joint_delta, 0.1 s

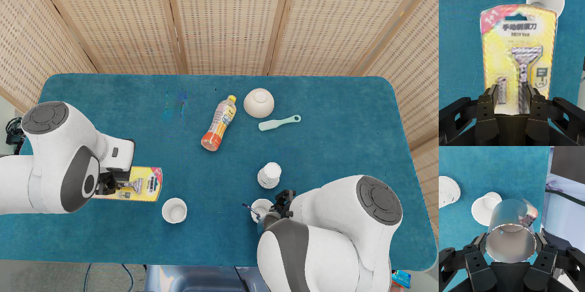R joints 1 -40 12 -169 28 128 37, 289 -149 199, -1 25 -97, -100 0 1, 63. L joints 7 -17 -5 -152 0 135 47, 401 267 189, -1 2 -100, -100 1 1, 38. Camera 214 -22 867, 39 3 -92, 4 -100 -1

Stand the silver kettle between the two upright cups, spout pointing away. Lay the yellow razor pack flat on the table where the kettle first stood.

R512497592502562549688477 L498487503493479498525472
